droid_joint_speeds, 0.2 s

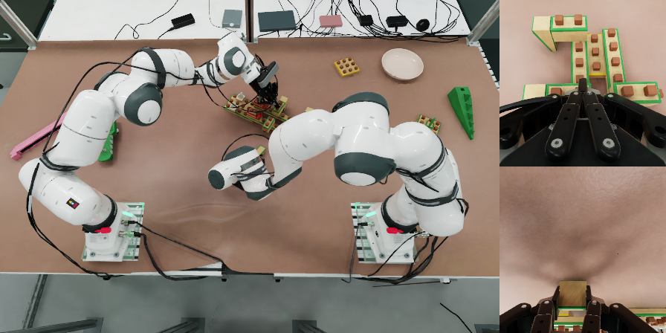R joints 80 40 -4 -108 -48 118 -37, 281 -34 17, 59 -38 -71, 54 84 0, 32. L joints -33 59 -14 -65 -39 124 102, 485 -122 88, -37 -59 -71, -85 52 1, 0. Camera -268 -27 1087, 42 2 -91, 0 -100 -2

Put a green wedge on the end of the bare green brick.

[0.00, -0.29, 0.02, -0.10, 0.05, -0.14, -0.14, 1.00, 0.00, 0.00, 0.00, 0.00, 0.00, 0.00, 0.00, 1.00]
